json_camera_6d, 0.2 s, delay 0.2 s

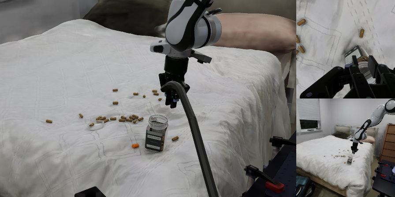R 77 15 1343, -10 91 41, 57 39 -72, 24. Camera 687, 0 -92 -39
{"arm": {"position": [0.077, 0.015, 1.343], "rotation": [0.815, -0.159, 0.557, 0.571, 0.386, -0.725], "gripper": 0.024}}

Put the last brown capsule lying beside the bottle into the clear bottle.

{"arm": {"position": [0.107, 0.045, 1.361], "rotation": [0.851, -0.051, 0.523, 0.508, 0.335, -0.794], "gripper": 0.024}}
